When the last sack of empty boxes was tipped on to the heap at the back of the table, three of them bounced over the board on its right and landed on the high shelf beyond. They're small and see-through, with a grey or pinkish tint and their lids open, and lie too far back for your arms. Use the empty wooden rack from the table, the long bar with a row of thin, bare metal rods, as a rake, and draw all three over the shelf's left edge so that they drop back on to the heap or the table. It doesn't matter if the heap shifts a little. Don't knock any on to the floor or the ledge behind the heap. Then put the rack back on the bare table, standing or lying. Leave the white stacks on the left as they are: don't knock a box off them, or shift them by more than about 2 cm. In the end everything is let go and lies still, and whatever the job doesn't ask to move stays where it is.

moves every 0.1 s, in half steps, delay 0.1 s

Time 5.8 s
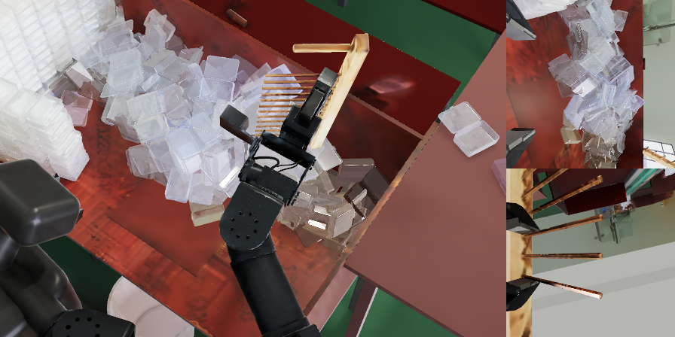C556 R537702436549473583501405469061e510748314 L395824449574532559562501422107e294775364

R573438518494514453490
R575446514494516453490
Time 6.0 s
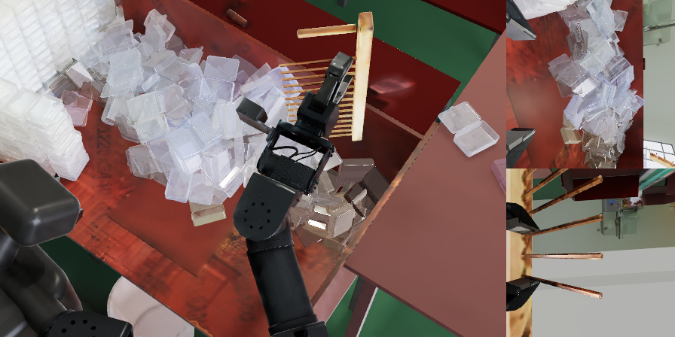C556 R544696438548467582483405472061e511745316 L395824449574532559562501422107e294775364

R574460513492516454490
R573468511493516456490
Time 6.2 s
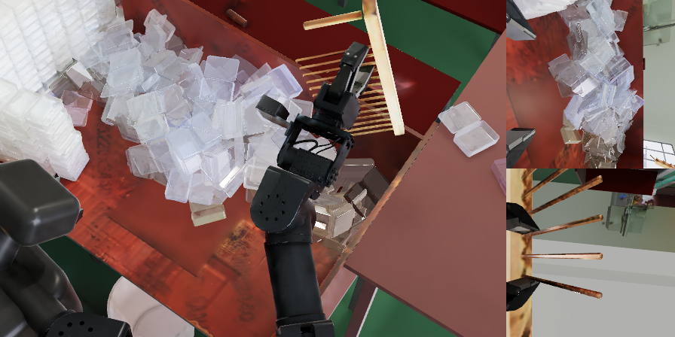C556 R550693440546463581470408475061e511743318 L395824449574532559562501422107e294775364

R575482505493516456490
R576494504490514455490
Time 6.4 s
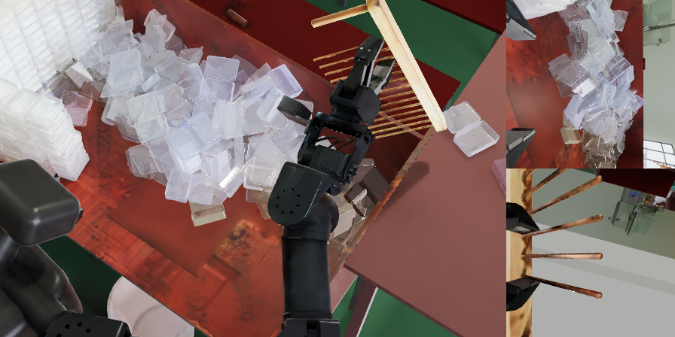C556 R557690441544459580455413480061e511742320 L395824449574532559562501422107e294775364

R582510499488514456490
R586518492488516456490
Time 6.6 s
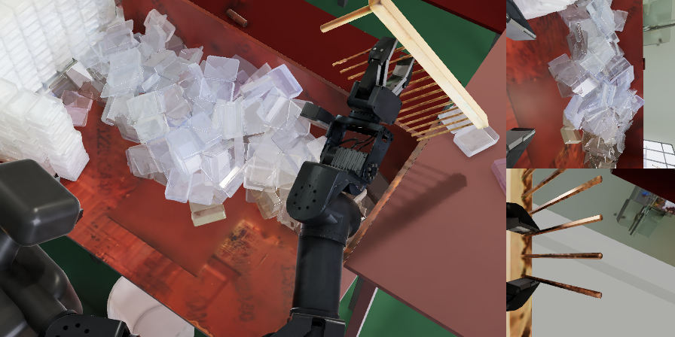C556 R566691442540454579437423487061e511741323 L395824449574532559562501422107e294775364

R581532488487514461490
R574540485486512464490
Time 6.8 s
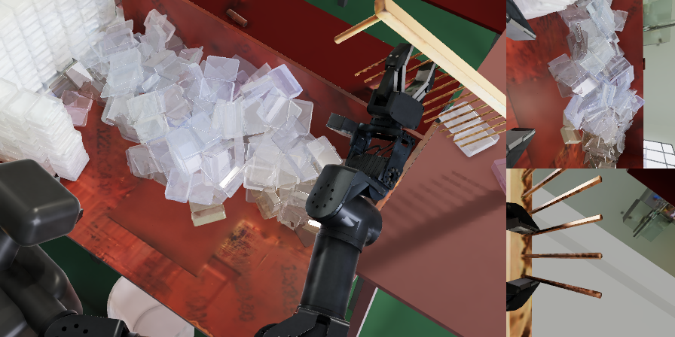C556 R573693441537452579428431492061e511740325 L395824449574532559562501422107e294775364

R560538484490510471490
R548532486492508479490
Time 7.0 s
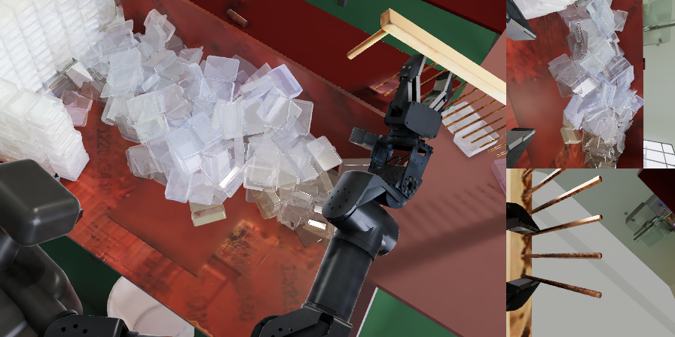C556 R582698439534452581418443500061e511741328 L395824449574532559562501422107e294775364

R522516494496504489490
R506504499
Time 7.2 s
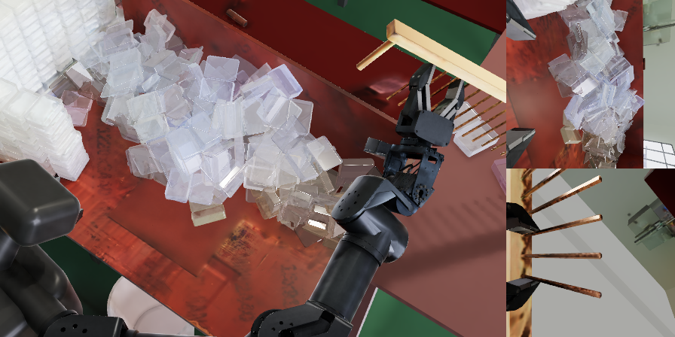C556 R585701438532451581415448503061e511741330 L395824449574532559562501422107e294775364

R497494502
R497494502
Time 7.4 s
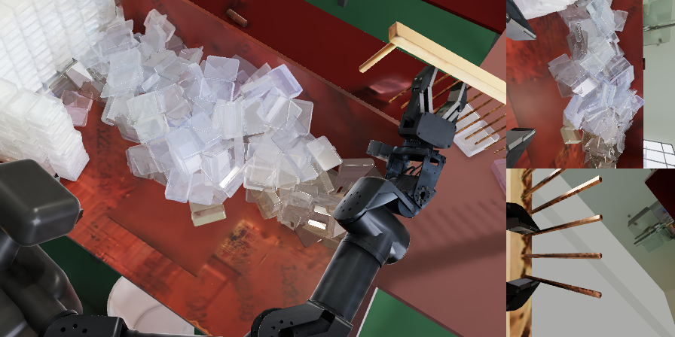C556 R586702437533452581415448504061e511741330 L395824449574532559562501422107e294775364

R498494501
R498494501
R497494499
R497496499
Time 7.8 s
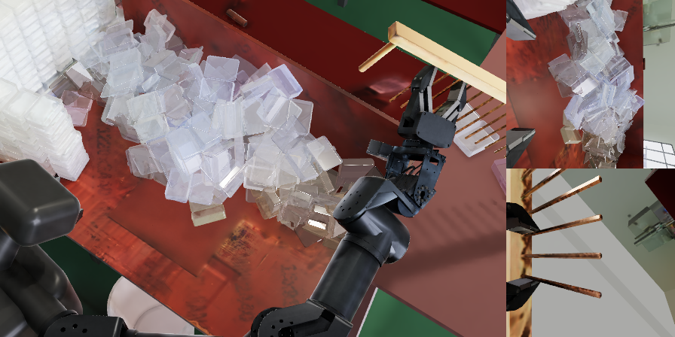C556 R586702438533452581414448504061e511741330 L395824449574532559562501422107e294775364

hold
hold
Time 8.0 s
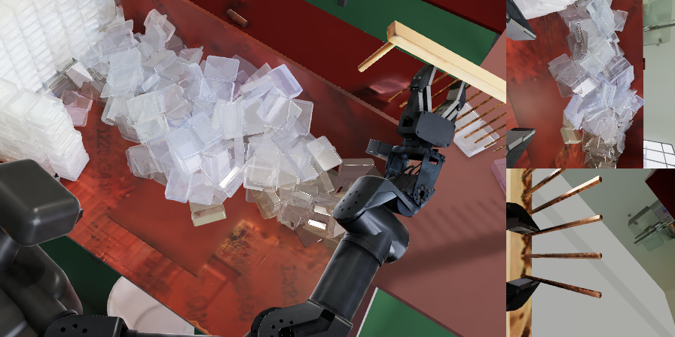C556 R586702438532451581414449504061e511741330 L395824449574532559562501422107e294775364

hold
R507526505
R515554510
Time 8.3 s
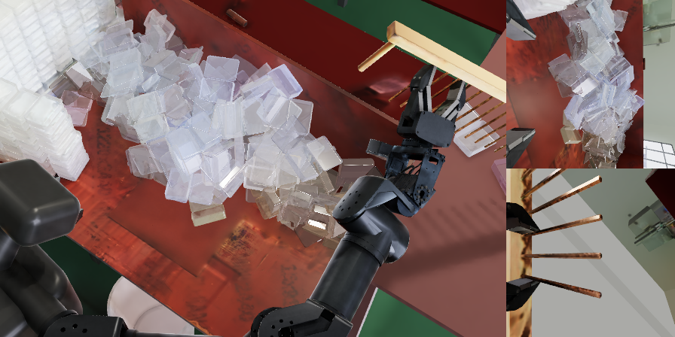C556 R586702438532451581414449503061e511741331 L395824449574532559562501422107e294775364

R514574513
R505574509
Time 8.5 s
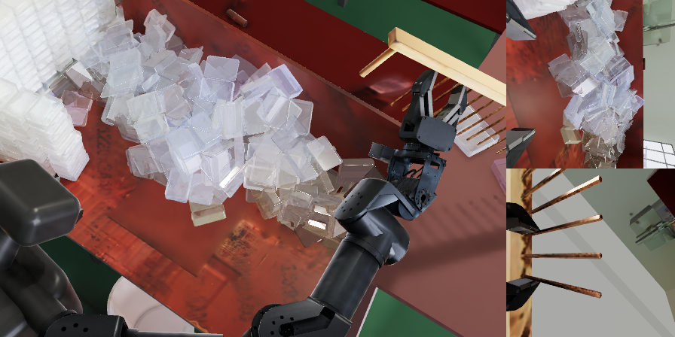C556 R587707438532450581414450503061e511743332 L395824449574532559562501422107e294775364

R492548498
R481530490
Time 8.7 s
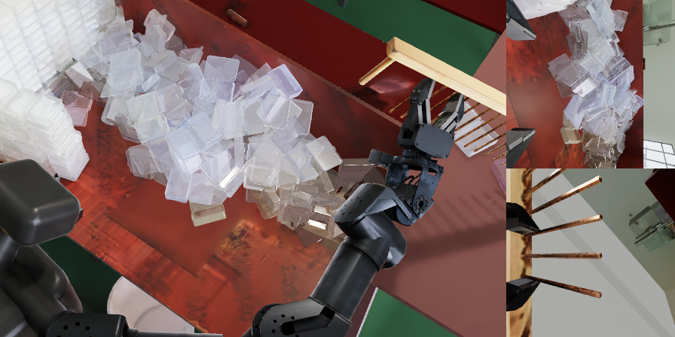C556 R587712439532451581414449503061e511745332 L395824449574532559562501422107e294775364

R465512476
R455508466
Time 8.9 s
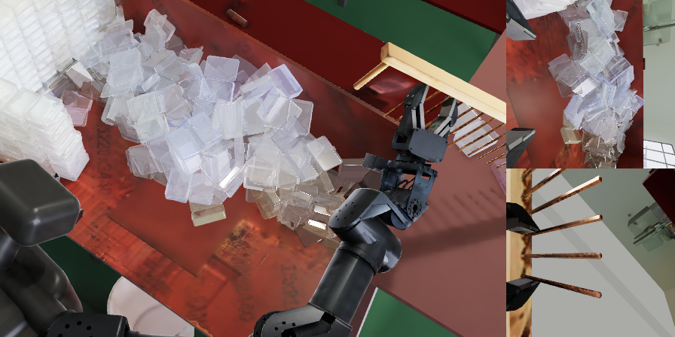C556 R585714438532451581414449504061e511747328 L395824449574532559562501422107e294775364

R439504462
R428502459
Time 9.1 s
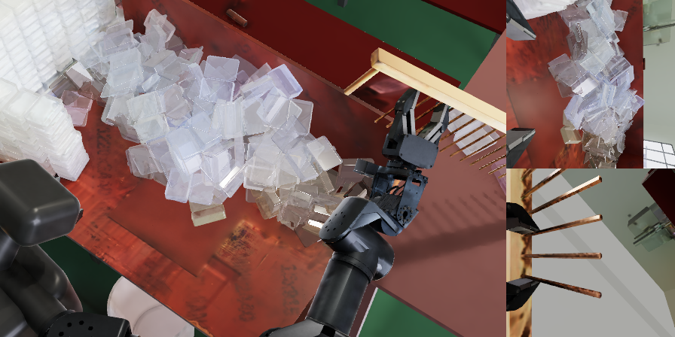C556 R580714434533451581414449504061e511747321 L395824449574532559562501422107e294775364

R412502461499498503490
R403502464
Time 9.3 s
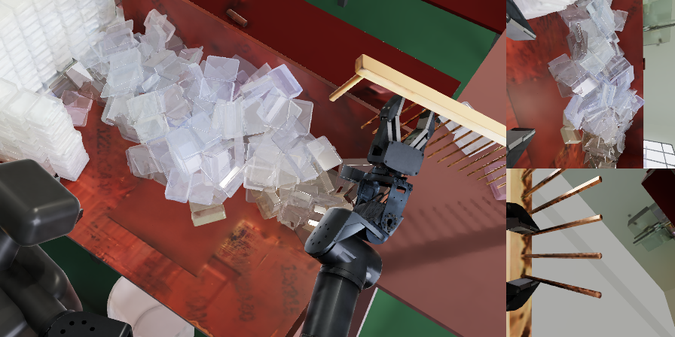C556 R572714430533451581414449504061e510747313 L395824449574532559562501422107e294775364

R390502474
R382502480
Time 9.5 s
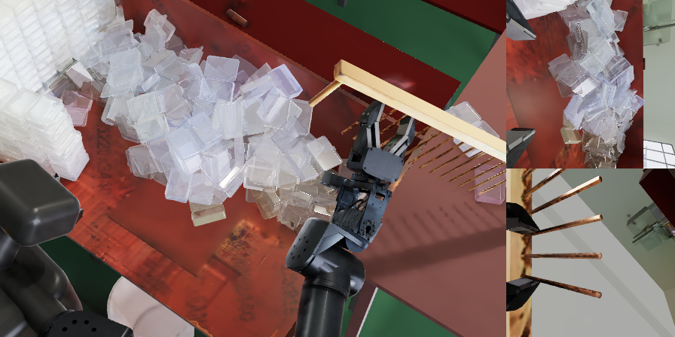C556 R565714428533452581415448504061e509748307 L395824449574532559562501422107e294775364

R375502496499498503490
R377504507
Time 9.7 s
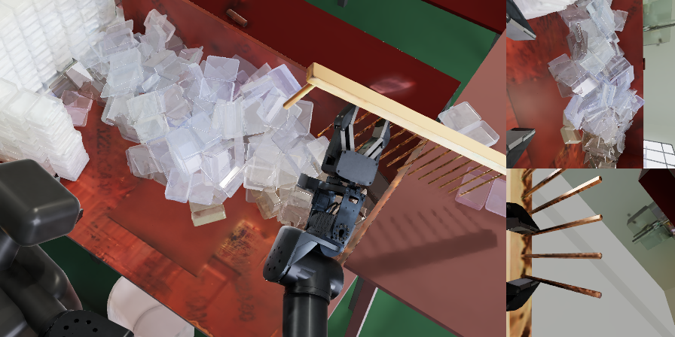C556 R550713425534451581415448504061e508748302 L395824449574532559562501422107e294775364

R375504524
R379506531498498504490
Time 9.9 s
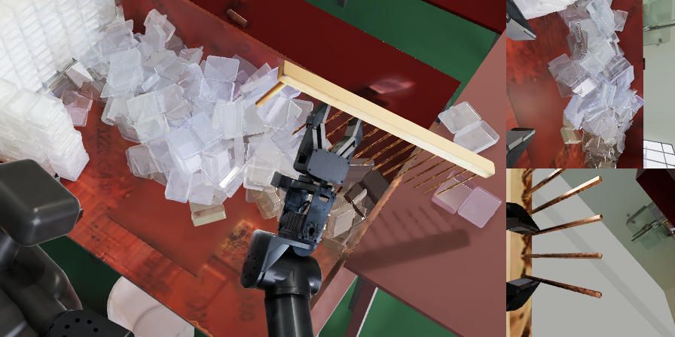C556 R541713426534452581415448504061e507748300 L395824449574532559562501422107e294775364

R388506542
R396502544e511526551
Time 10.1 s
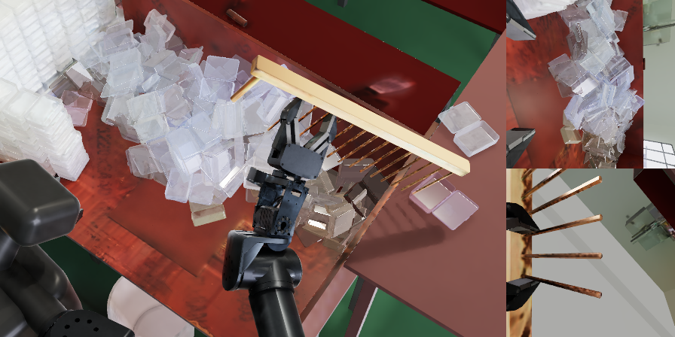C556 R530713428535452581415447505061e508749302 L395824449574532559562501422107e294775364

R417504541e509526552
R430504536
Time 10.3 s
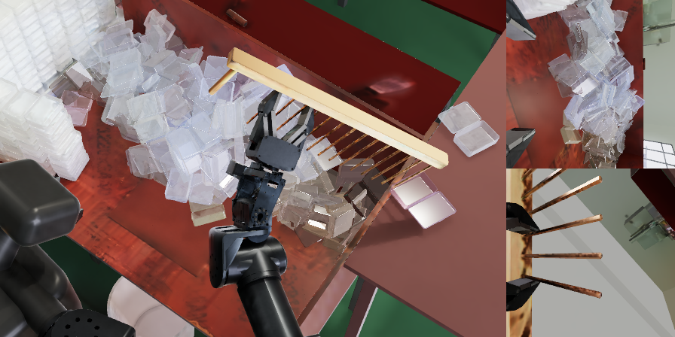C556 R518713433534453581415447505061e509751309 L395824449574532559562501422107e294775364

R444504535
R444502535
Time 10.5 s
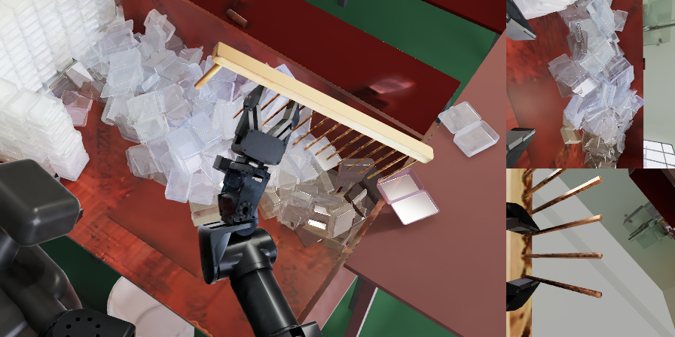C556 R513713436535453581416447505061e510752312 L395824449574532559562501422107e294775364

R444500535
R447500536499498503490
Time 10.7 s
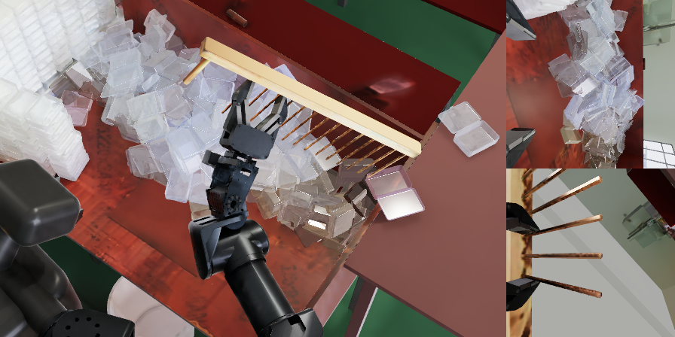C556 R508713439534453581416446505061e510753317 L395824449574532559562501422107e294775364

R450488533
R454476531
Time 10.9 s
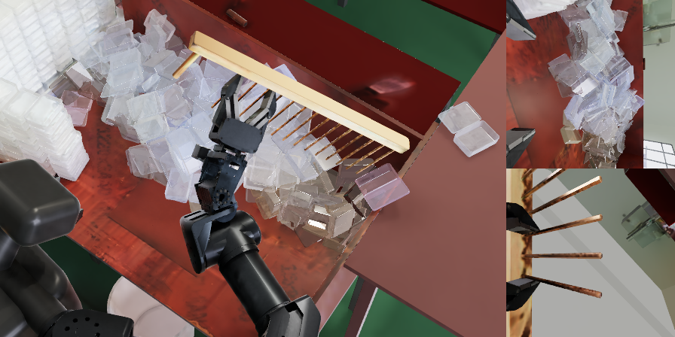C556 R503713442535454581416446505061e510754322 L395824449574532559562501422107e294775364

R500450532501498495490
R543430535502498492490
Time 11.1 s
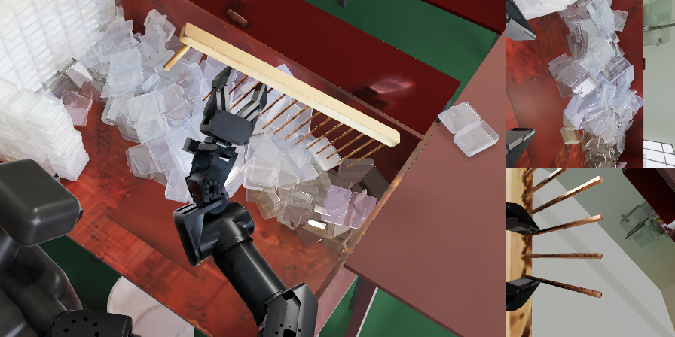C556 R499711446534454582416445504061e510753327 L395824449574532559562501422107e294775364

R596440530502502492490
R615462528502500492490
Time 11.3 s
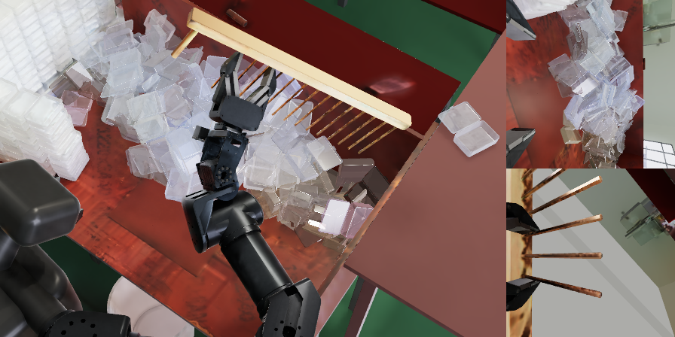C556 R505704450532453582415448503061e511750328 L395824449574532559562501422107e294775364

R635490526500502493490e499508503
R639500524500502493490e497514511
